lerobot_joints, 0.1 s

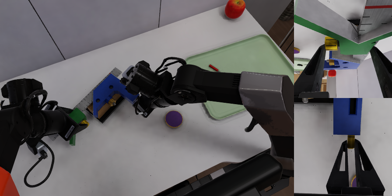R joints 47 122 -104 42 -10 16, 343 -2 86, 43 23 -87, 46 -89 0, 9. L joints -11 108 -85 45 -22 -130, 361 197 92, 22 -44 -87, 90 44 0, 62. Camera 91 90 687, 38 -17 -91, -40 -92 0
{"right_j1.pos": 47.3, "right_j2.pos": 122.3, "right_j3.pos": -103.6, "right_j4.pos": 42.4, "right_j5.pos": -10.3, "right_j6.pos": 16.4, "right_grip.pos": 10, "left_j1.pos": -11.4, "left_j2.pos": 108.4, "left_j3.pos": -84.8, "left_j4.pos": 45.2, "left_j5.pos": -22.2, "left_j6.pos": -129.9, "left_grip.pos": 66}

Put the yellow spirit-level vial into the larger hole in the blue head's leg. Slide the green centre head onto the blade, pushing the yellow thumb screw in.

{"right_j1.pos": 47.2, "right_j2.pos": 122.3, "right_j3.pos": -103.7, "right_j4.pos": 42.4, "right_j5.pos": -10.3, "right_j6.pos": 16.4, "right_grip.pos": 0, "left_j1.pos": -11.4, "left_j2.pos": 108.4, "left_j3.pos": -84.8, "left_j4.pos": 45.2, "left_j5.pos": -22.2, "left_j6.pos": -129.9, "left_grip.pos": 57}
